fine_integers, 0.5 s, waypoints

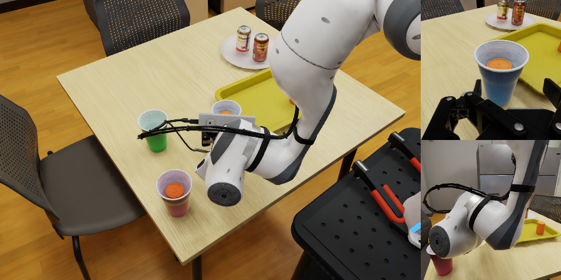R 522 208 101, 68 -63 -37, -68 -74 0, 88. Camera 2 669 836, 53 -40 -75, -61 -79 -1
52206,20776,10126,21537,-8380,14565,8760

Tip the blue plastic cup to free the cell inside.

52500,21172,6238,22044,-7338,15261,8734
